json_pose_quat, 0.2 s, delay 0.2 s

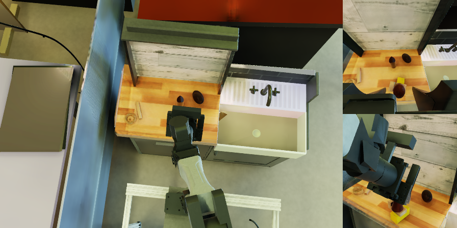R 273 56 187, 75 -2 -66, -2 -100 1, 73. Camera -35 76 1418, 27 3 -96, 10 -100 0
{"arm": {"position": [0.273, 0.056, 0.187], "rotation": [0.008, 0.910, -0.008, 0.414], "gripper": 0.073}}

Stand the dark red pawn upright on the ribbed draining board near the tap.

{"arm": {"position": [0.277, 0.058, 0.190], "rotation": [0.000, 0.907, -0.002, 0.422]}}
